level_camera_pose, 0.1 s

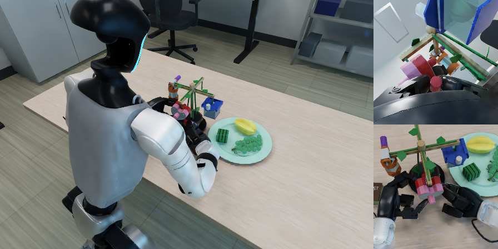R 7 600 653, -40 -54 74, 31 68 66, 12, tips -32 76 131, -33 94 124, -59 42 53. L -36 571 672, 90 -9 -43, 44 0 90, 38, tips 26 61 119, 27 107 122, 54 44 49. Camera 694, 0 68 73, 100 0 0
R502650413460446574531568566012t500500500i500500500m500500500 L491643418590491457544500590038t500500500i500500500m500500500

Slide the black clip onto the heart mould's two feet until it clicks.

R502650412460446574530568567000i500501500 L491643418590492457544500590000i500501500
